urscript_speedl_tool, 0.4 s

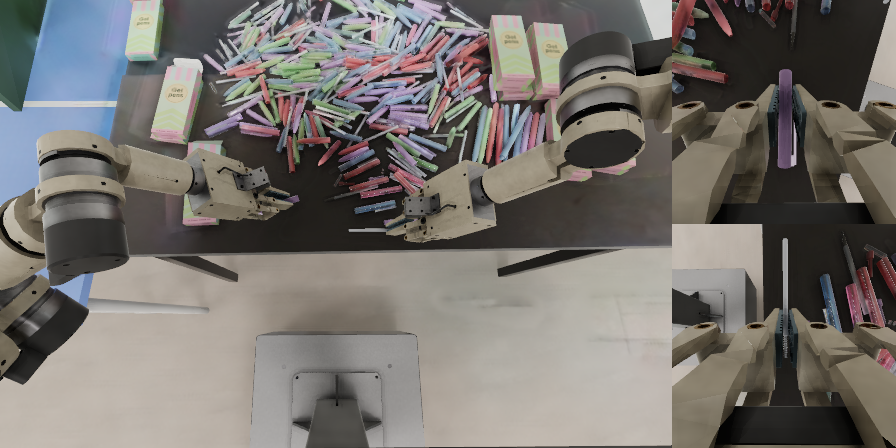R 102 533 148, -42 91 0, 0 0 100, 4. L -98 540 201, 47 87 18, 35 0 -94, 10. Base. Head 0 74. Camera 592, 0 96 28, 100 0 0

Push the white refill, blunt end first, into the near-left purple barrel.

speedl(in_tool([0.000, 0.000, 0.000, 0.00, 0.00, 0.00]), a=5) # right
rq_move(255) # right
speedl(in_tool([0.051, 0.081, 0.028, -0.21, 0.00, 0.33]), a=5) # left
rq_move(255) # left
set_base([0.000, 0.000, 0.006])
set_head([0.00, 0.00])
